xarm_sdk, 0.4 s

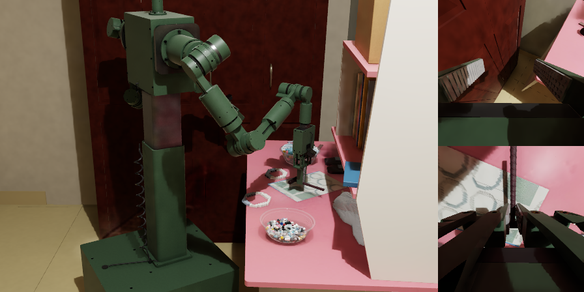R 432 -472 55, 0 1 -100, -93 -38 0, 10. L 568 240 103, 71 4 -70, 1 -100 -4, 85. Base. Head -49 46. Camera -734 -1943 869, 45 82 -34, 88 -48 0
right.set_servo_cartesian([431.8, -472.2, 55.3, -180.0, 0.3, -68.0])
right.set_gripper_position(101)
left.set_servo_cartesian([568.5, 240.2, 102.8, -177.0, -45.4, -1.3])
left.set_gripper_position(850)
base.move(0.0, 0.0, 0.0)
head.move(-49.3, 45.7)

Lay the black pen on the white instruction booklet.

right.set_servo_cartesian([520.6, -429.0, 55.3, -180.2, 0.3, -79.3])
right.set_gripper_position(37)
left.set_servo_cartesian([568.5, 240.2, 103.1, -177.0, -45.4, -1.3])
head.move(-49.2, 45.8)
